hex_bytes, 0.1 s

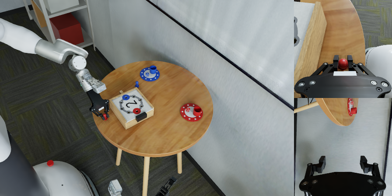R 88 797 302, 56 39 74, 28 -92 27, 65. L -171 879 656, 42 76 -49, -76 0 -65, 15. Camera 911, 2 75 66, 100 -2 0

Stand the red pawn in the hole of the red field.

8008008008008008000D68108017F5800800800FFF
